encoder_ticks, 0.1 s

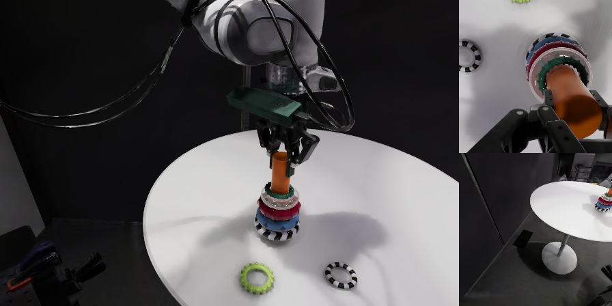R joints -10 24 -9 -106 5 130 -19, 610 -193 180, 0 0 -100, 2 100 0, 40. Camera 168 -495 506, 61 63 -49, 72 -70 -1
1940,2318,1947,843,2109,3528,1828,40

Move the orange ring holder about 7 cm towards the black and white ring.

1901,2354,1947,898,2115,3510,1776,0
